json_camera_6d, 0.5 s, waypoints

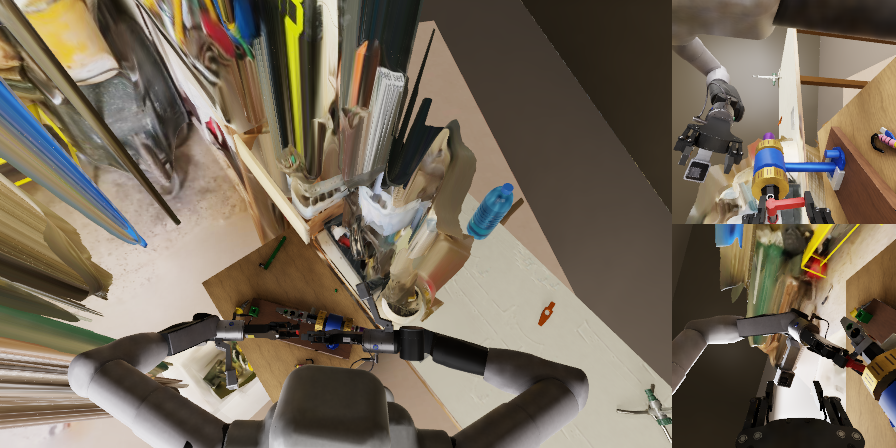R -67 286 1001, -98 1 20, 20 15 97, 44. L -118 303 1103, 99 3 10, -10 55 83, 45. Camera 1202, 1 -47 -88
{"right": {"position": [-0.067, 0.286, 1.001], "rotation": [0.018, -0.989, 0.146, 0.199, 0.147, 0.969], "gripper": 0.044}, "left": {"position": [-0.118, 0.303, 1.103], "rotation": [0.029, 0.831, -0.555, -0.104, 0.555, 0.826], "gripper": 0.045}}

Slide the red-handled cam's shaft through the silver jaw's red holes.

{"right": {"position": [-0.067, 0.286, 1.001], "rotation": [0.018, -0.989, 0.146, 0.201, 0.146, 0.969], "gripper": 0.044}, "left": {"position": [-0.117, 0.298, 1.107], "rotation": [0.037, 0.836, -0.548, -0.096, 0.549, 0.831], "gripper": 0.000}}
